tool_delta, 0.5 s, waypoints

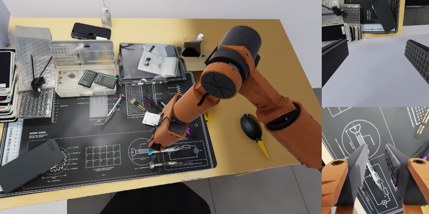R 51 542 159, -17 98 5, 28 0 96, 24. L -325 268 140, 2 100 -3, 11 -3 -99, 73. Camera 608, 12 90 41, 99 -13 0

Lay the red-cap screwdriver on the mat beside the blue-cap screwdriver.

R559541500500508597502 L500500500500500500500
